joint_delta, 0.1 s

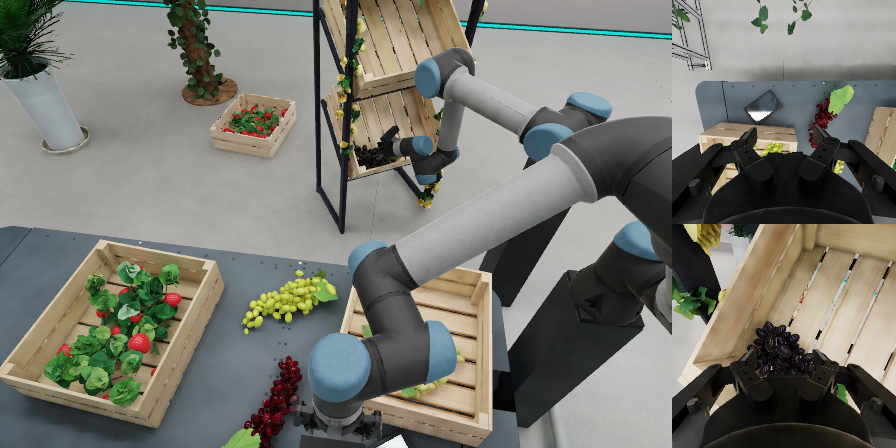R joints -221 -1 94 -240 -86 -12, 603 -569 13, 68 -49 -55, -51 -85 13, 85. L joints -156 -54 84 -120 -90 -67, 577 652 343, 0 0 -100, 100 2 0, 85. Camera 549 861 1123, 10 -66 -74, -99 -15 0

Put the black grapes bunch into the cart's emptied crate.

R502511468521498501499 L500500500500500500499
